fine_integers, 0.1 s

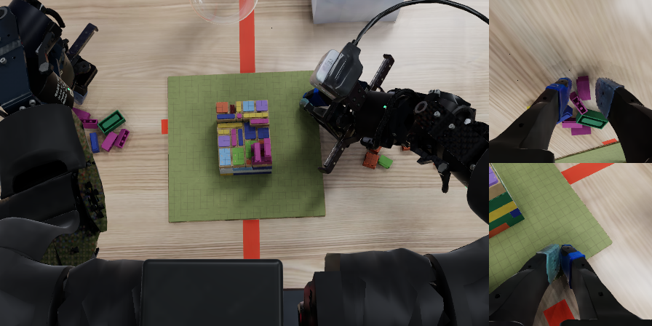R 317 -78 13, 41 67 -62, 85 -53 0, 0. L 317 223 15, 0 1 -100, 84 -54 0, 22. Camera -15 -2 849, 29 1 -96, -3 -100 -1
31722,-7762,1327,-21838,-12131,-10558,0,31680,22298,1543,-27499,-15067,-121,2234

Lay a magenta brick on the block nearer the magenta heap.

31837,-7613,1513,-21782,-12089,-10680,0,31588,22198,1332,-27555,-15103,-181,92
